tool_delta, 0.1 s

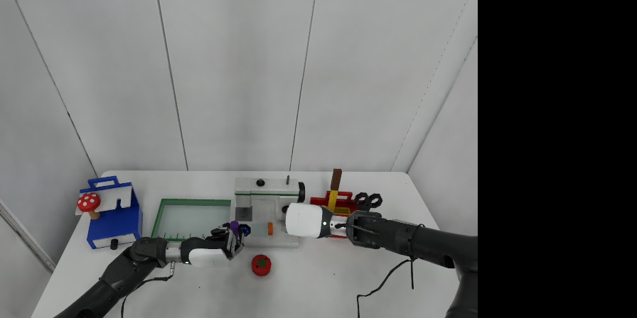R 166 749 510, 1 97 26, -100 0 5, 30, tips -60 127 174, -54 180 166, -41 122 106, -59 127 97, -85 124 93. L -20 687 472, 48 4 88, 88 2 -48, 23, tips -6 131 184, -6 174 180, 5 124 115, 24 130 113, 45 130 116. Camera 828, -1 67 74, 100 1 0

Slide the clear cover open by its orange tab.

R503500502500501499506t500500500i500500500r500500500l500500500 L514497527507502500477t500499500i500499500
